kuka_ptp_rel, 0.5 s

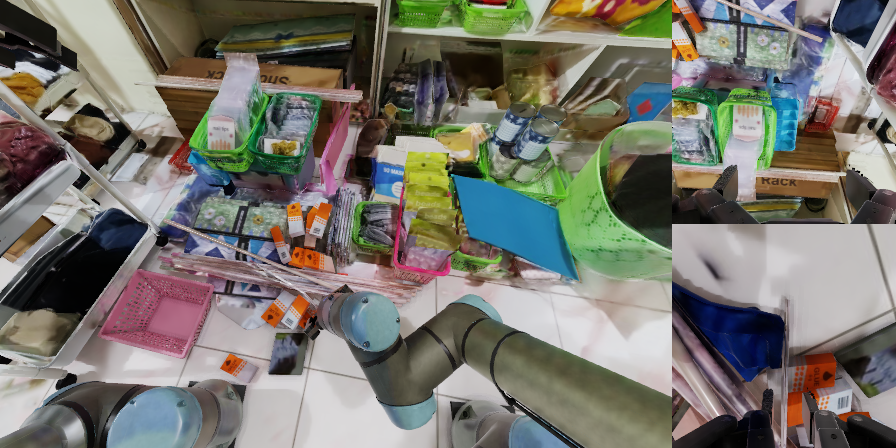R joints 126 -94 146 -166 -84 -15, 236 68 82, 25 33 -91, -80 61 0, 26. L joints 91 -110 87 -101 -91 1, 440 441 551, 55 0 -84, -1 100 0, 87. Camera 77 0 750, 51 6 -86, 7 -100 -3

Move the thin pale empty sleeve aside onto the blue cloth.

R: PTP_REL {A1 -0.40, A2 0.89, A3 0.81, A4 -2.50, A5 0.47, A6 -0.49}
